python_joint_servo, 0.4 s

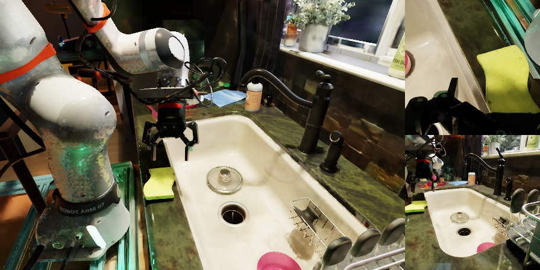R joints 35 -22 7 -167 -20 111 -16, 187 59 77, -16 -60 -78, -94 35 -7, 88. Camera 163 -428 454, 19 83 -52, 97 -23 0
arm.servo_j([0.615, -0.385, 0.120, -2.907, -0.343, 1.938, -0.273])
arm.gripper.move(0.088)

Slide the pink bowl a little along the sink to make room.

arm.servo_j([0.412, -0.335, -0.024, -2.877, -0.393, 2.146, -0.194])
arm.gripper.move(0.089)
